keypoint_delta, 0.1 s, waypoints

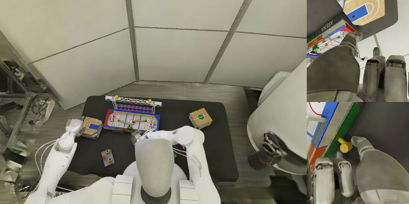R -75 1286 510, 21 77 61, 95 0 -32, 34, tips -51 -69 198, -48 -112 199, -28 -73 99, -8 -77 94, 10 -84 84. L -447 1103 525, -9 87 49, -16 -50 85, 41, tips -52 68 196, -51 118 194, -28 77 99, -7 79 94, 11 85 83. Camera 1320, 2 84 54, 100 -2 0

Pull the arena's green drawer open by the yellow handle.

R499502500506498499497498501 L500500500499497504501502497i500500500
